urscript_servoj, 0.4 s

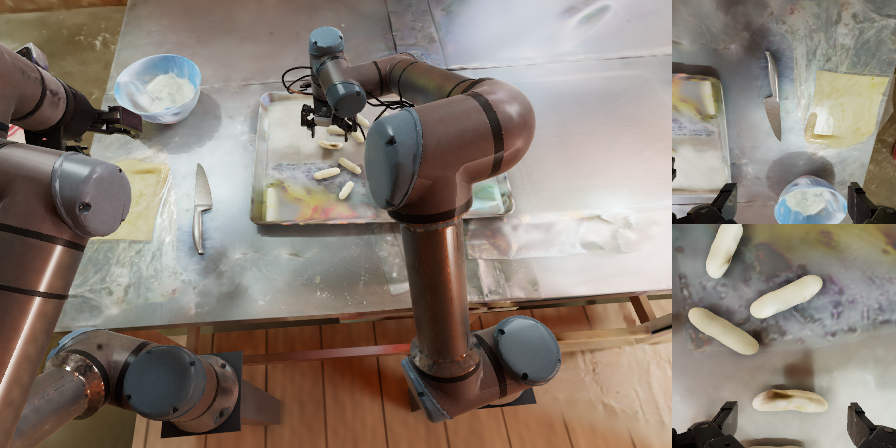R joints 104 -54 84 -120 -89 28, 634 -12 46, 0 0 -100, 24 97 0, 87. L joints 72 -126 113 -102 -81 -14, 373 371 405, 46 2 -89, 1 100 3, 87. Camera -108 19 927, 47 -3 -88, -8 -100 -1
servoj([1.8135, -0.9437, 1.4739, -2.0931, -1.5600, 0.4956]) # right
rq_move(1) # right
servoj([1.2516, -2.1956, 1.9669, -1.7769, -1.4084, -0.2519]) # left
rq_move(0) # left

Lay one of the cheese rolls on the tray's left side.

servoj([1.8115, -0.9069, 1.4992, -2.1547, -1.5604, 0.4934]) # right
